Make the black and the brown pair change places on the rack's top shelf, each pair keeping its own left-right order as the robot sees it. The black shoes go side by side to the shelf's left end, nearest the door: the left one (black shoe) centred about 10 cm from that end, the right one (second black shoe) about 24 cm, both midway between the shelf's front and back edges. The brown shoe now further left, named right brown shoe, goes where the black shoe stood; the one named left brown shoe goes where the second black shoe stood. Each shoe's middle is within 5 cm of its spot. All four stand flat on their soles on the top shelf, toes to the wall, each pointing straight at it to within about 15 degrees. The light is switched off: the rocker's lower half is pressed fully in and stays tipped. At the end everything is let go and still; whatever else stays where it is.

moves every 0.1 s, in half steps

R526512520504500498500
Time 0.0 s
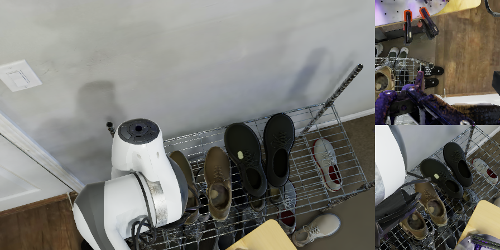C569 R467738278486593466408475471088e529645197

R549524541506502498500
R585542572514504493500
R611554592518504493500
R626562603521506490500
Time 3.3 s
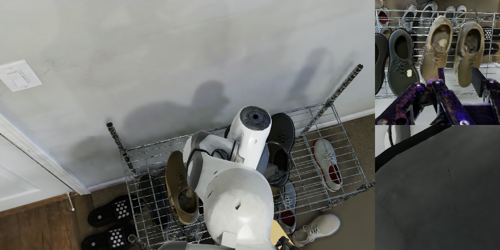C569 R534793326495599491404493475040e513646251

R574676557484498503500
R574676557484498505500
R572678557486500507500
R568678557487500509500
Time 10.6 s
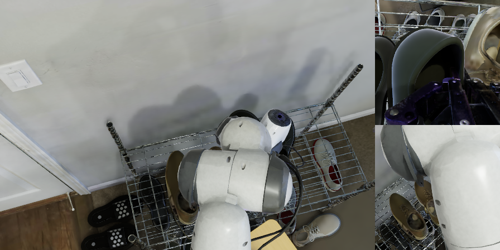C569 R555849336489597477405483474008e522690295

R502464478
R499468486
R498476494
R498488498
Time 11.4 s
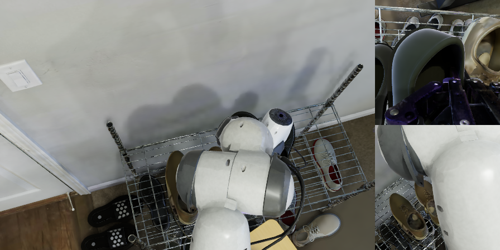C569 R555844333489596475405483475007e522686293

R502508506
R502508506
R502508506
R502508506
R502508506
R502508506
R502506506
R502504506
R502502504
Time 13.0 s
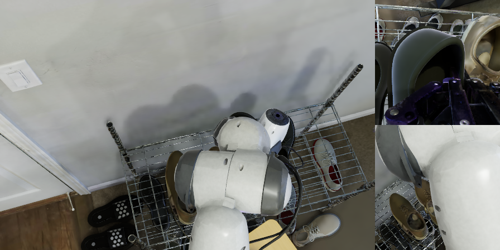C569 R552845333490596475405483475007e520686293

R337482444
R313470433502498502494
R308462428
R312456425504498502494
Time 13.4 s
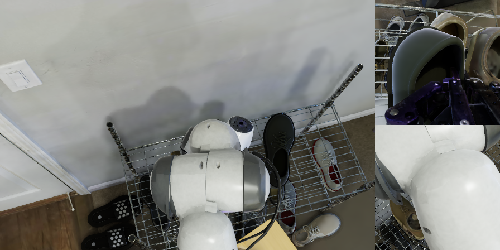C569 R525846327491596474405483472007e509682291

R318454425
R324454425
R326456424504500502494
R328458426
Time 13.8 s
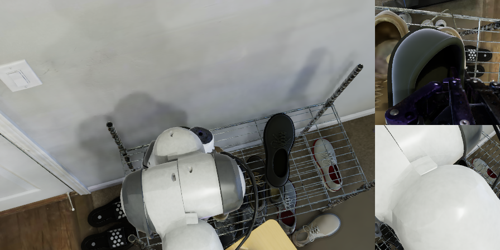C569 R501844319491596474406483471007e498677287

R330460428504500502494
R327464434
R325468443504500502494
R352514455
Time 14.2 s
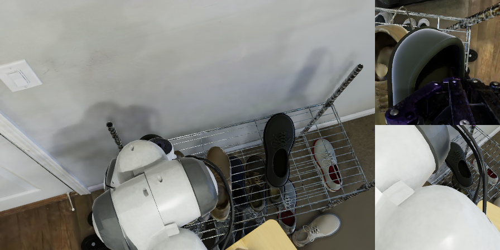C569 R469841310491596475407483469007e485675281

R381560465
R434604481
R475638494
R500646500
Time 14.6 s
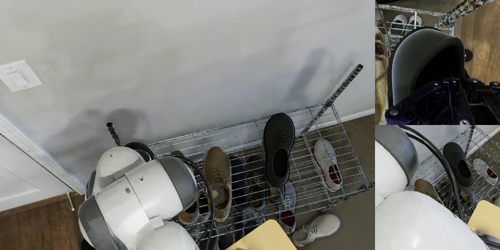C569 R458850306491597476407484468007e478681283

R506642502
R502620500
R498600500
R496574498
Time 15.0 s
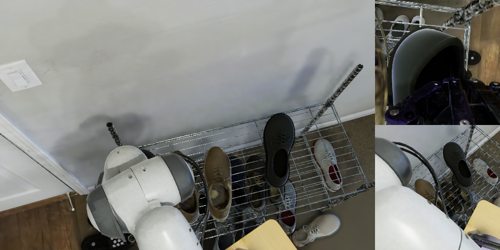C569 R460869305493597475406485470007e477699290

R496554494
R494532496
R492514499
R492506499
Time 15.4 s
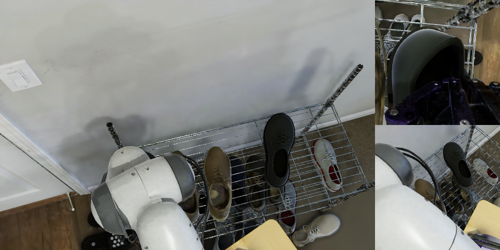C569 R460875304492597476406485470007e478705292

R492504499
R492504499
R494504496
R494504496
R496504496
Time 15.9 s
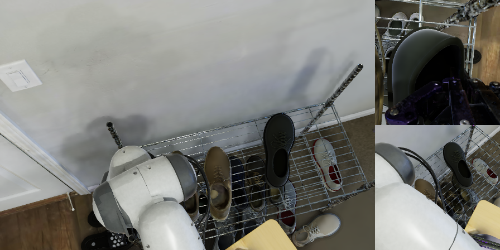C569 R460875304491597476406484470007e479705293

R496502496
R496502496
R496502496
R496500496
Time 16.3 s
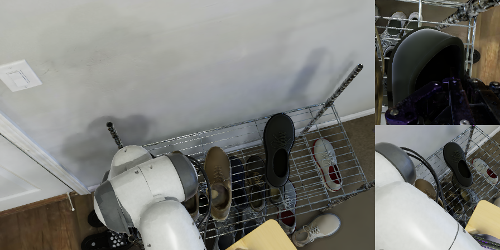C569 R460876304490597476406483470007e479706293

R498500496
hold
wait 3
R502500498500500498528
R502500498500500498528
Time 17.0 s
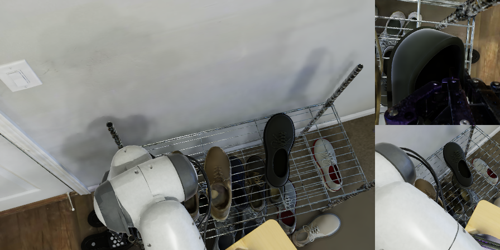C569 R459876304490597476406483470014e479706293

R502500498500500498526
R506500502500500498516
R508498503502500498506
R508498505
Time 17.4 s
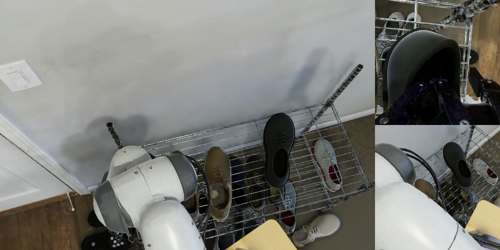C569 R458876303490596476406482469035e479706293

R514478501
R522458498
R527418506
R527380514
R538344527496498502505
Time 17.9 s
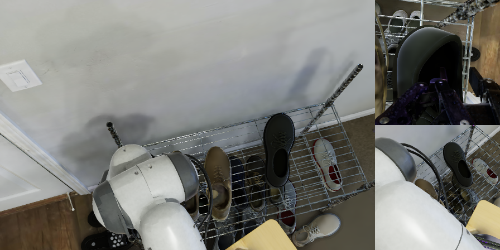C569 R461869306490597478406484469035e480700292

R546322533492496505505
R585352538487490511500
R621390541481486517500
R653440533477484520500
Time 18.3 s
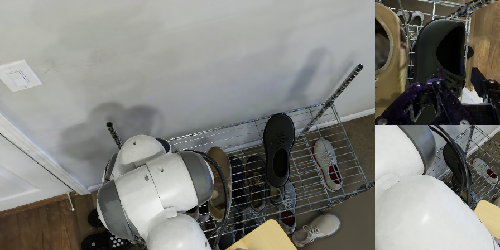C569 R467852315487596475408479467040e486684288

R672476528478482522500
R658496523481484519500
R632504520485486517500
R577506512489490511500
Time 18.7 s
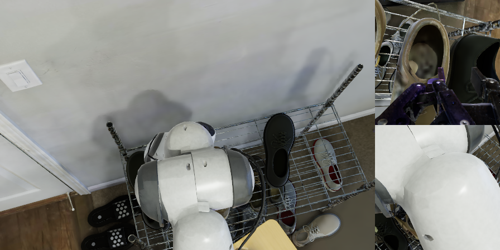C569 R495849320478591465413466464040e504684292

R534508504492492505500
R506506496494492502500
R497502492494492500500
R499500492494494500500
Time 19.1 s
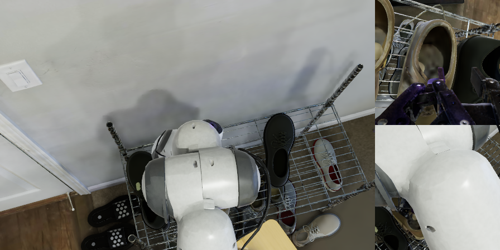C569 R497850321477590464414464463040e506685293

R502498494496494500500
R504498496
R504500498
hold
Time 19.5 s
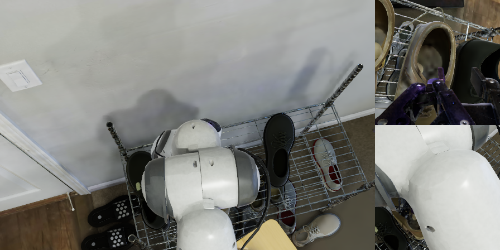C569 R497850320478590462416463461040e506685293

hold
hold
hold
hold
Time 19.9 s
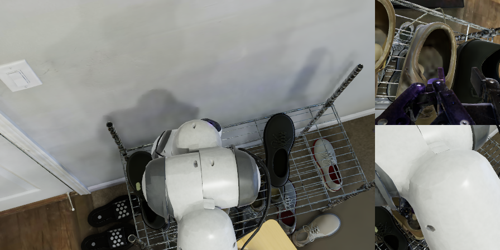C569 R497850320478590462415463462040e507685293

hold
hold
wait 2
R488530495
R477560490
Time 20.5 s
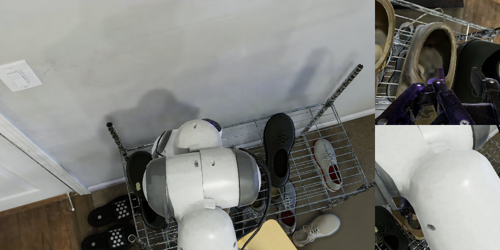C569 R497850320478590462415463462040e507686293

R472590476500502500500
R471614466
R475614464
R479606465
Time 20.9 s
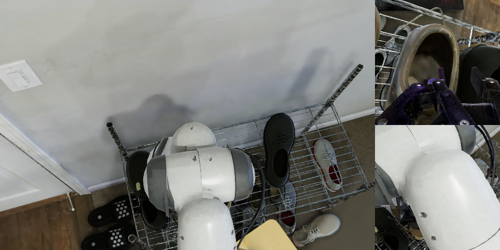C569 R492864313479589460415462462040e506697298

R486584471504506500500
R490564477506504500500
R495540490506504500500
R498522502506504502500
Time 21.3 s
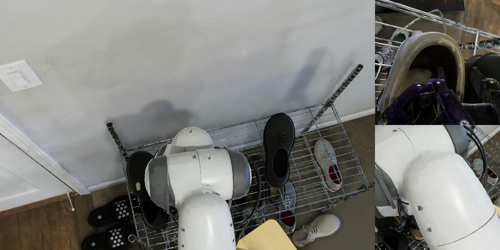C569 R491873308479589459415463463040e506704300

R501512510506504502500
R503510512508502501500
R503510512506502502500
R503510512506502500500
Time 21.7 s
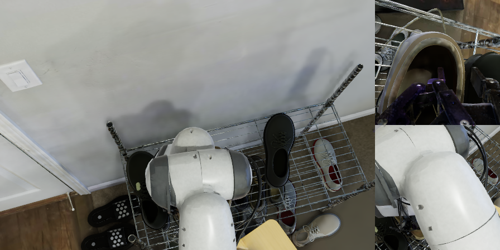C569 R490873308478589459415462464040e506705300

R503508510506500500500
R503508510
R503508508
R503506508
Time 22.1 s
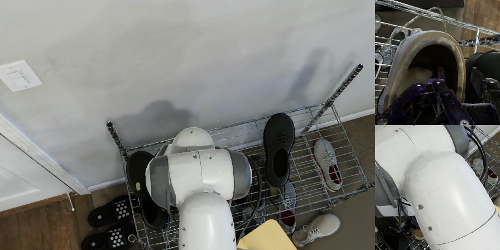C569 R491874308477589460414463465040e506705300

R502506506
R502506506
R502506506
R502506506
R502506506
R502506506
R502506506
R502506506
R502506506504498500461
R502506506504498500461
R502506506504498500464
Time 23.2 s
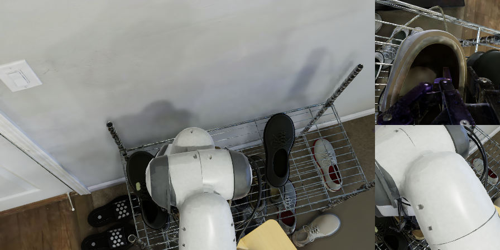C569 R491874309477589461414463465021e506705300

R500504504502496500475
R500504502502496500485
R502504502502498500492
R504486494502500498492
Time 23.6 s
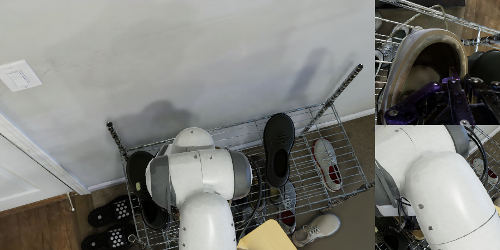C569 R491874309477589461415463463009e506705300

R505468486502500498492
R505434484
R507400481
R507362479
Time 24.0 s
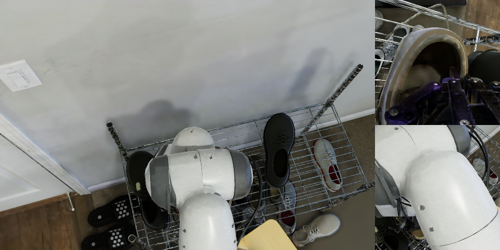C569 R491871309478590463415464462008e506701299

R505330480
R501322486
R499324490494502498493
R501364482492502499493
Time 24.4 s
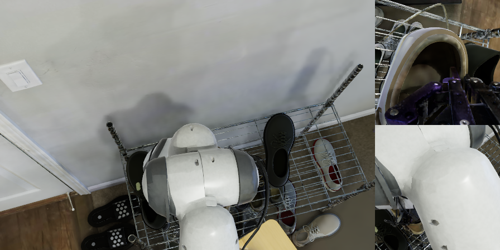C569 R490853313476591465415463462008e506687294

R504406474492500497493
R507440463492498495493
R507460459492498495493
R507468461492498495493
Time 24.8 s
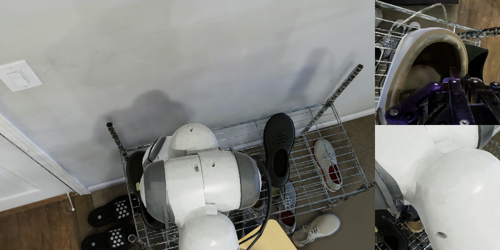C569 R490847313476590465415463462007e506681291

R508466467492498495493
R506466477494498496493
R503470490
R502476498
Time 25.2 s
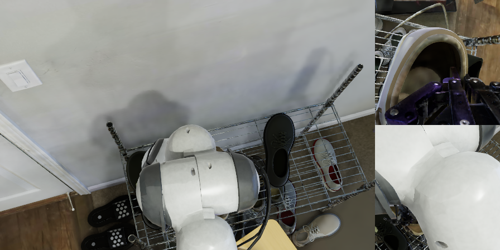C569 R490844309478590462415463463007e505678289

R502488502
hold
R502506500
R500508500
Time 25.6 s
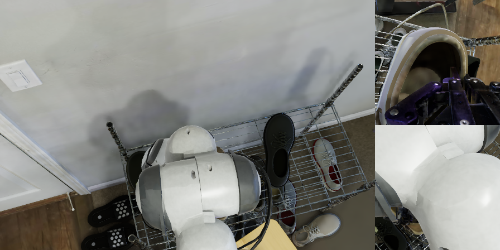C569 R491842309478590462415463463007e505676288

R500508502
R498508504
R498508504
R498508504
R498508504
R498508504
R498508504
R498506506
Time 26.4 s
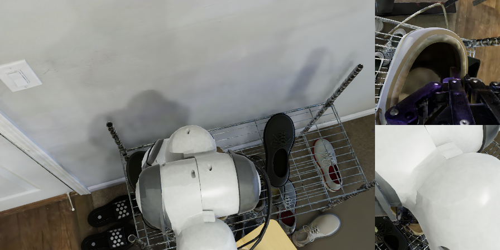C569 R491843309478590461415463463007e505677288

R498504506
R498502504
hold
hold
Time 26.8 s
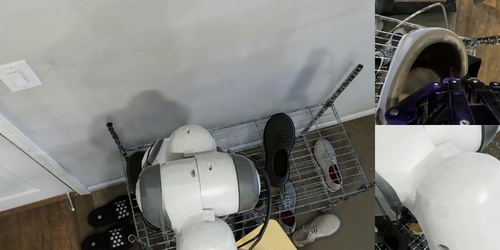C569 R491843309478590461415463463007e505677288

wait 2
R533496514
R566490527
R612484548502502500493
R645480562
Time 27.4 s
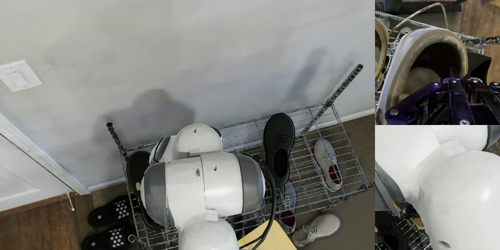C569 R497843312479590462414465463007e507677289

R664476570
R668474574
R664478576498502504493
R660482579
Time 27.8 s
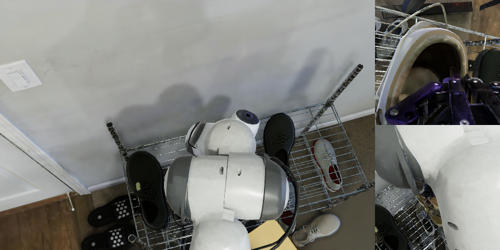C569 R526838325478591464413465464007e518678289

R659490587
R661496595
R636546584498498504493
R610594572
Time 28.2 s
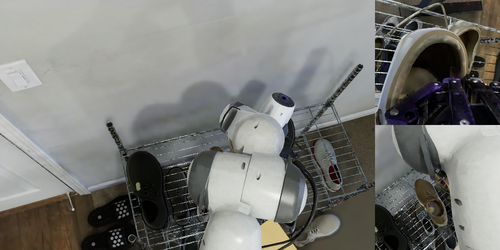C569 R550837337478591465413465465007e528686292

R563636546
R528658524496496502494
R503652512496496504494
R493638513
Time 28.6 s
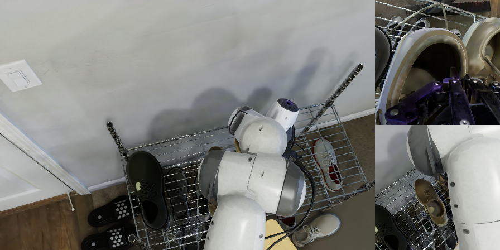C569 R555857338478590462413464465007e533705297

R493612515
R497592516
R499570512
R499554510504504504494
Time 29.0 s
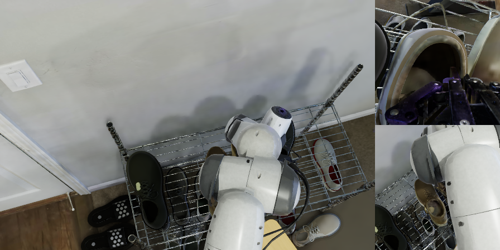C569 R555870338478590461414464464007e534717299

R499534510504504504494
R497520512504504504494
R497512512504502502494
R495510512
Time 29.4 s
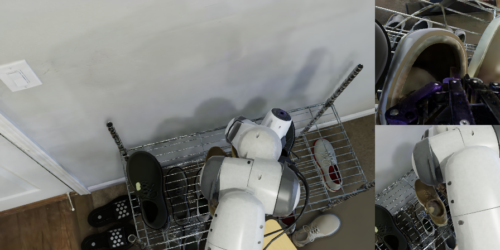C569 R555873337478590461414464464007e534719299

R495510512
R495510510
R497510508
R496508506
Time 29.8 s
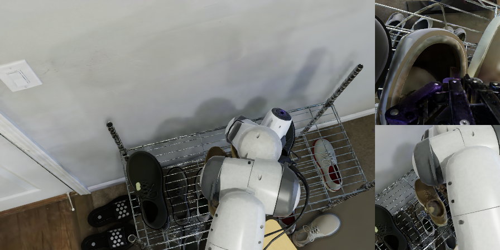C569 R555873338478590462414464464007e534720299

R496508506
R496506506
R496504504
R496504504
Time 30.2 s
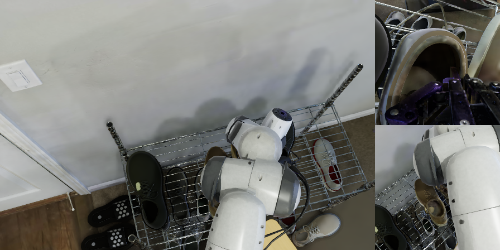C569 R555873339477590463414463465007e535720299

R496504502
R498504502
hold
hold
R498502500500500500528
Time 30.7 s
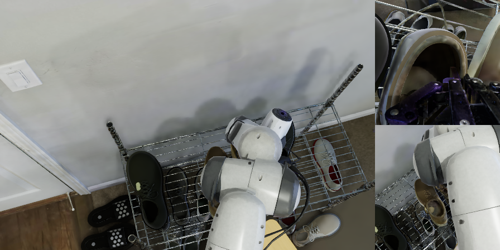C569 R555874339477590463414463465008e535720299

R498502500500500500528
R498500500500500500526
R502500498500500500516
R504498496498500500507
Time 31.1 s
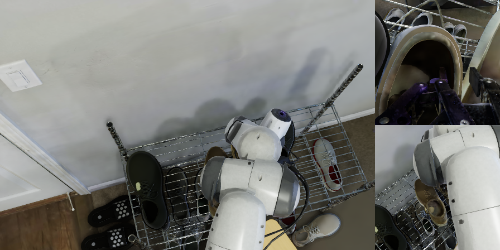C569 R554875340477590464414464465035e535721299

R506494496
R506472494
R508452493
R517410509
R526372522
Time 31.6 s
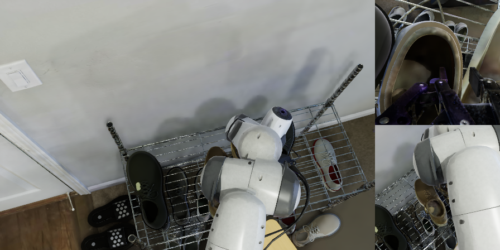C569 R555873341477591465414464464035e535720299

R544348531501510492505
R558340532507520481505
R571372517512532471500
R576406502515538465500
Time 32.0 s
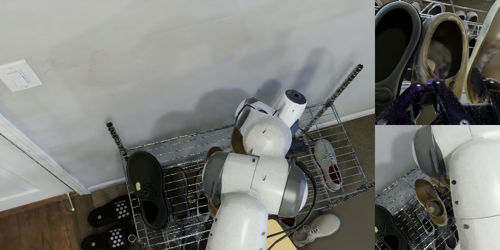C569 R564855353481594473409473468040e535708297

R575444485517542461500
R574470473517544459500
R574482469519546459500
R578484468519546459500
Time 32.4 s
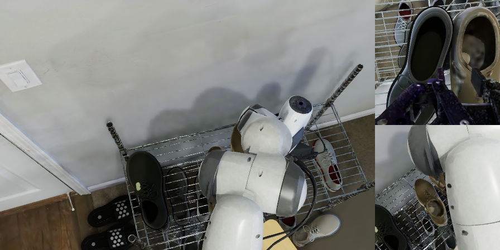C569 R580851356499599490401498490040e532702297

R586482468519544461500
R594482471519540462500
R566484473512528475500
R536488473503518486500
